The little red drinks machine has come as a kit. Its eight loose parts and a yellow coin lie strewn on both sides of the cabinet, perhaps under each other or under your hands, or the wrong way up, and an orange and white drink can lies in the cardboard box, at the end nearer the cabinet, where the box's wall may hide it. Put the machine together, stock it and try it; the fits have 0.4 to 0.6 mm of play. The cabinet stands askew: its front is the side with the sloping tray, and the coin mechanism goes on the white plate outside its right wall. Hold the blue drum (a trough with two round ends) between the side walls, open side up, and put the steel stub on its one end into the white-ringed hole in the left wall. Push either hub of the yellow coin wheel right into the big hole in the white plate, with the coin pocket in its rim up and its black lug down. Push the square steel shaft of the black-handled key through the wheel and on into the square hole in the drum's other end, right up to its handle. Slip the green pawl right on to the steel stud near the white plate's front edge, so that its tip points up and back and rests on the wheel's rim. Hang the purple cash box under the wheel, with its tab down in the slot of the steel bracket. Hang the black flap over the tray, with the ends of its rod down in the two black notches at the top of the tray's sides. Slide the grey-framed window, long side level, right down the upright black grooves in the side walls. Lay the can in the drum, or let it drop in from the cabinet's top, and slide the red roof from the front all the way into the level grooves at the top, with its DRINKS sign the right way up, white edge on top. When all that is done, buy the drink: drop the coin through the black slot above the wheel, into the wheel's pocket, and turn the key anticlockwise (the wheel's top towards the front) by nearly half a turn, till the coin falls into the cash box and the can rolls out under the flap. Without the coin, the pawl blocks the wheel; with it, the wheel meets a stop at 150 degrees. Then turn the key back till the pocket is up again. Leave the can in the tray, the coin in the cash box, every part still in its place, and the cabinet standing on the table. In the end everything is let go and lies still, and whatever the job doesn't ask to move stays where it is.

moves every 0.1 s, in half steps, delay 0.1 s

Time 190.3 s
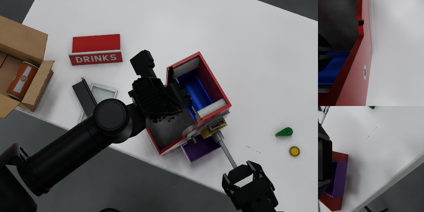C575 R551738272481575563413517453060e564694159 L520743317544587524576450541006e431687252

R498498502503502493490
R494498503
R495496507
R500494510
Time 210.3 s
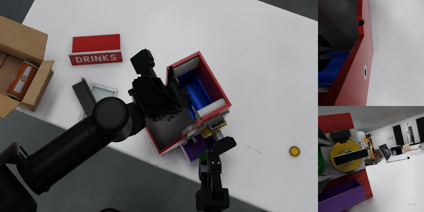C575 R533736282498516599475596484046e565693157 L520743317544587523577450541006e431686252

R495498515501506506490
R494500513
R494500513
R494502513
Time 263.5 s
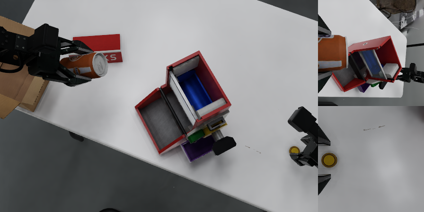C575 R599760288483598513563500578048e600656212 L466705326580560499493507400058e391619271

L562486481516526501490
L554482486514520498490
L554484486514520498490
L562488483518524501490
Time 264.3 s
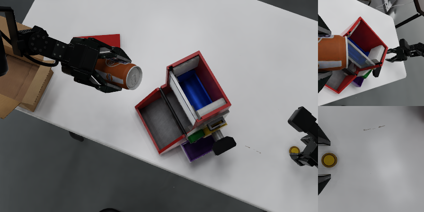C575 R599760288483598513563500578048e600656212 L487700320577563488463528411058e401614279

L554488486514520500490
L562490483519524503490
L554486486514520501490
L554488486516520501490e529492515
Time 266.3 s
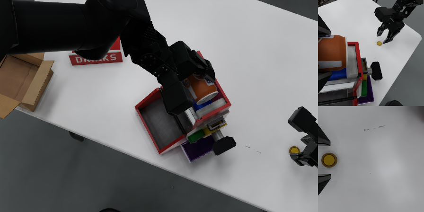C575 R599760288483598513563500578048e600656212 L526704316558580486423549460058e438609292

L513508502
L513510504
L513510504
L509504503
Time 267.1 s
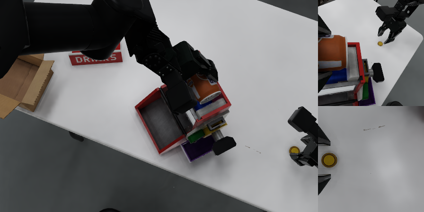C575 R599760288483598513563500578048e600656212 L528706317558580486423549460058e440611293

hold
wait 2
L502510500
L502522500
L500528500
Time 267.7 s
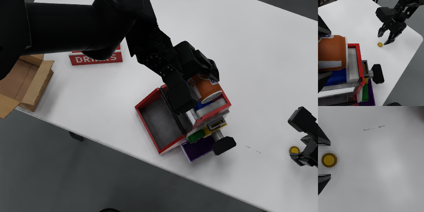C575 R599760288483598513563500578048e600656212 L529708317559580487423550460058e441612293

L500526500
L500520500
L500518498
L500516498
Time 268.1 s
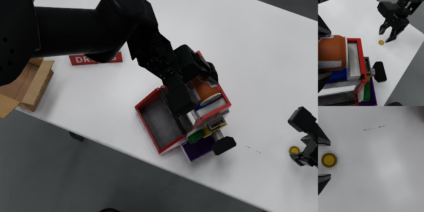C575 R599760288483598513563500578048e600656212 L529712317558580486423549460058e442615293

L500512498
L500512500
L500514500
L500512498
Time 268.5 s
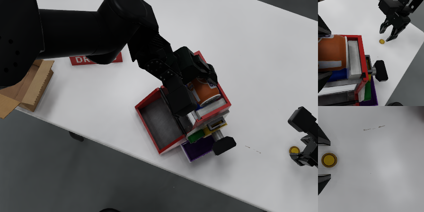C575 R599760288483598513563500578048e600656212 L529714317559580486423550460058e443617293

L500506498
hold
hold
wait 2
L500500500500500500514
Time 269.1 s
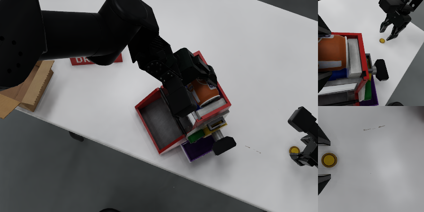C575 R599760288483598513563500578048e600656212 L529715317558580486423549460058e443617293

L500500500500500500510
L500500500500500500507
hold
hold
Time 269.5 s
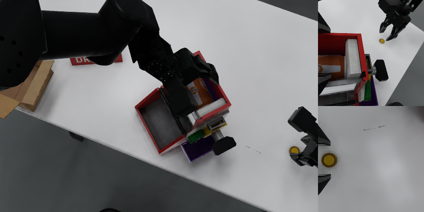C575 R599760288483598513563500578048e600656212 L529715317559580486423550460067e443617293

hold
hold
hold
hold
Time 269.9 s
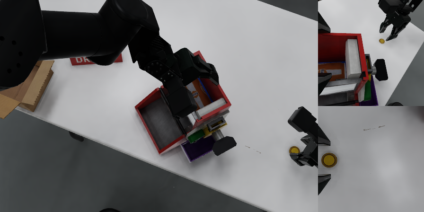C575 R599760288483598513563500578048e600656212 L529715317559580486423550460067e443617293

hold
L490490502
L485480505
L473464507
L467456508
L449450509502492498500
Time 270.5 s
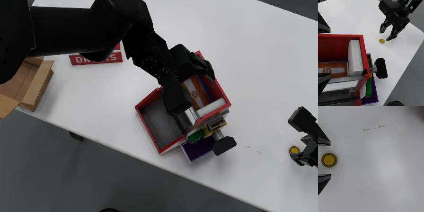C575 R599760288483598513563500578048e600656212 L524709318558580486423549460067e437613292

L433448510501484496500
L422462508499478494500
L424476506501478494500
L425486501499478496500
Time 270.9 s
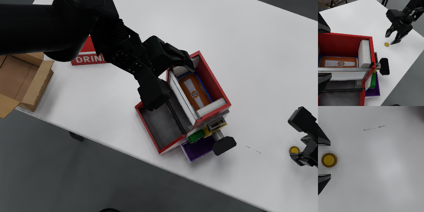C575 R599760288483598513563500578048e600656212 L510702320562578495430552451067e424606289

L455488500500486498500
L456492502500486498492
L441494500501480496492
L423498502499476496494
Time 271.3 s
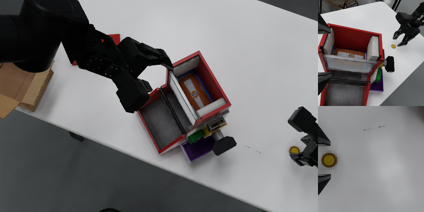C575 R599760288483598513563500578048e600656212 L499701320563578503437553442061e412605284

L453496500500486498500
L454498504500484498492
L440500503499478496492e431522455
L425506503499474496494e419534443
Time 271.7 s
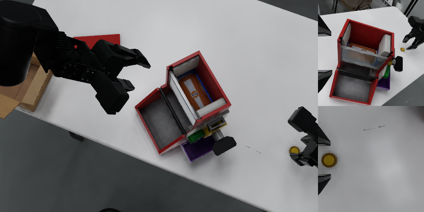C575 R599760288483598513563500578048e600656212 L487701321563577511446553435054e400607277

L430508506499472494492
L433510510499470494493
L443510508499476496495
L450516515499474494492
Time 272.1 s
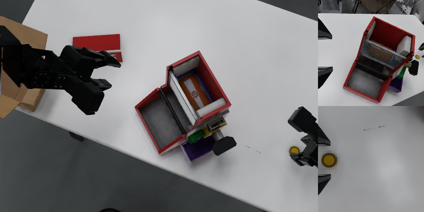C575 R599760288483598513563500578048e600656212 L473704322561576522460553425047e387615266

L449524523497470494493
L458524518497476494495
L466530526495478497491
L466540537494476499492
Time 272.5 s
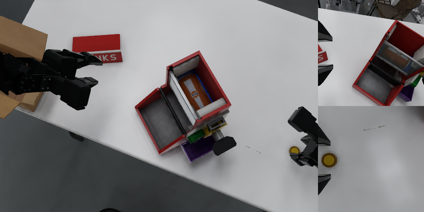C575 R599760288483598513563500578048e600656212 L465708326559575531475553419040e383621261

L465552531493480505494e527486538
L468562526489480506500
L476562535487480506500
L478564536485482509500
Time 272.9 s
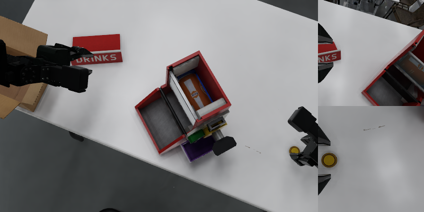C575 R599760288483598513563500578048e600656212 L458718336552578536491547412033e390618269

L487542521491492506500
L492542522491492506500
L490552534487484506500
L491560538485484509500
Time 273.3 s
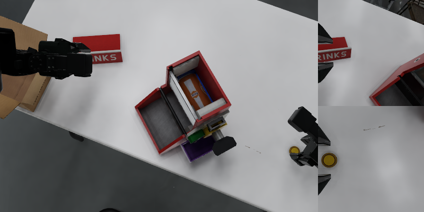C575 R599760288483598513563500578048e600656212 L455727342545583535499539408033e399619278

L494564536484484511500
L496562535482482511500
L499554529483486509500
L498548523485488509500
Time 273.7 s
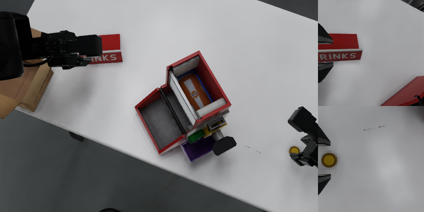C575 R599760288483598513563500578048e600656212 L454738350535589529508528404033e411624285

L499542518488488510500
L503534516489490508500
L504526511491494506500
L500522510495494505500
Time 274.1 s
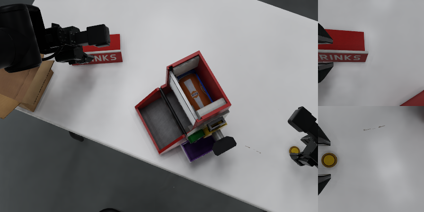C575 R599760288483598513563500578048e600656212 L453745354528593524514521403033e419629288

L503518506495494505500
L503516504493496505500
L505516505495496505500
L503516506495494505500
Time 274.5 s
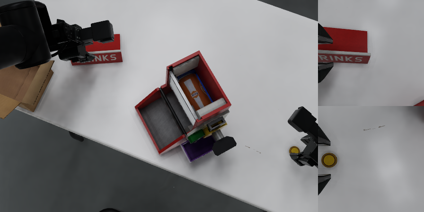C575 R599760288483598513563500578048e600656212 L453748355524595522518518403033e423633289

L503516504492494503500
L502510502
L502506500
hold
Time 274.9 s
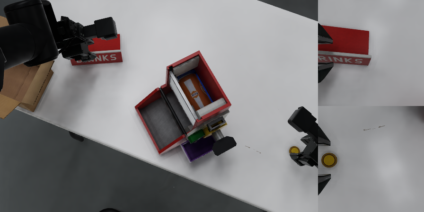C575 R599760288483598513563500578048e600656212 L454750356522596520520515403033e426635290

hold
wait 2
L506522501
L511542504
L513548502
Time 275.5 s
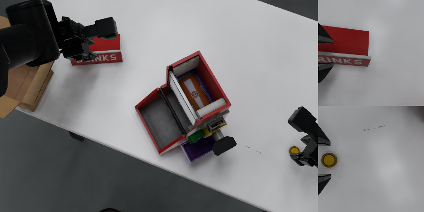C575 R599760288483598513563500578048e600656212 L455753357522596520520515403033e429638289

L509542503
L507528503
L504518499
L502508500500502500485
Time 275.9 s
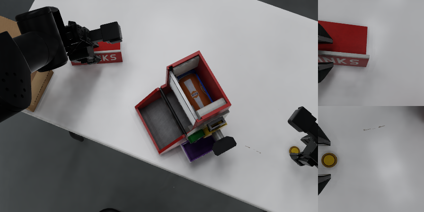C575 R599760288483598513563500578048e600656212 L456759357521596519520515403033e433646288

L502502500500502500485
L502500500500500500489
hold
hold
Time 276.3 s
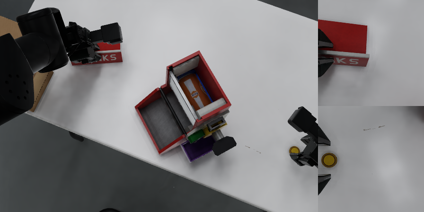C575 R599760288483598513563500578048e600656212 L456760357521596519520515403019e434646288

hold
hold
L500500502502500500481
L500500500500500500481
L500500500500500500489
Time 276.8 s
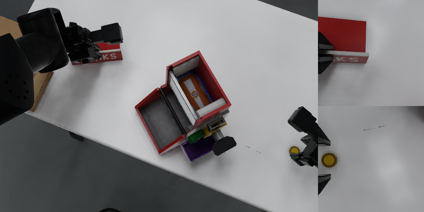C575 R599760288483598513563500578048e600656212 L457759357522596520520515403006e433646288

L494498501500500500495
L496498499500500500495
L498496500500500500495
L496488503e492486503
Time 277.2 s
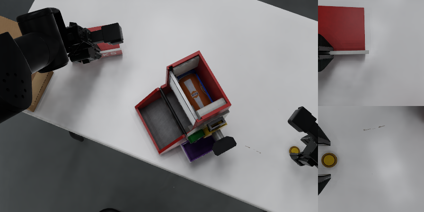C575 R599760288483598513563500578048e600656212 L457759357522596519520515403006e433644288

L494478501
L494458503
L495444505
L497460507
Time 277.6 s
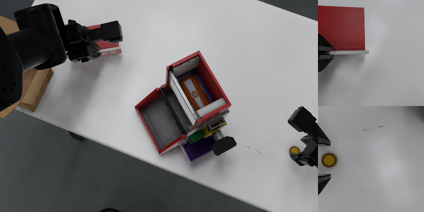C575 R599760288483598513563500578048e600656212 L456752356522596519519515403006e430640289

L497484507
L494500501
L494500499
L494500499
L494500501
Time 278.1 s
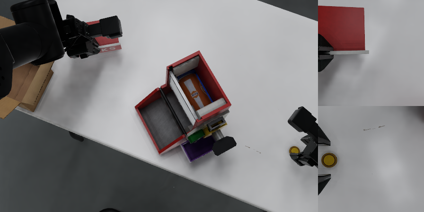C575 R599760288483598513563500578048e600656212 L457750357522596519519515403006e429636290

L496500501
hold
hold
hold
